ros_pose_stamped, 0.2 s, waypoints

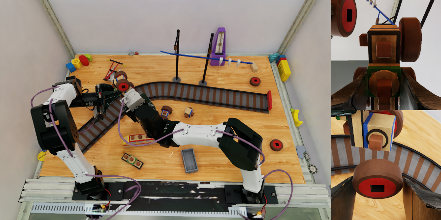R 316 153 178, 85 50 -18, 53 -80 27, 51. L 360 231 201, 25 -93 -26, 91 32 -25, 31. Camera -178 10 953, 51 3 -86, 2 -100 -2
right_pose: {position: {x: 0.3162, y: 0.1533, z: 0.1779}, orientation: {x: -0.707, y: -0.303, z: -0.634, w: 0.078}}
right_gripper: {position: 0.0509}
left_pose: {position: {x: 0.3596, y: 0.2309, z: 0.2011}, orientation: {x: 0.396, y: 0.689, z: -0.429, w: 0.430}}
left_gripper: {position: 0.0312}

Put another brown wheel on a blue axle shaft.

right_pose: {position: {x: 0.3214, y: 0.1571, z: 0.1967}, orientation: {x: -0.701, y: -0.290, z: -0.645, w: 0.092}}
right_gripper: {position: 0.0386}
left_pose: {position: {x: 0.3593, y: 0.2306, z: 0.2013}, orientation: {x: 0.397, y: 0.688, z: -0.428, w: 0.432}}
left_gripper: {position: 0.0185}
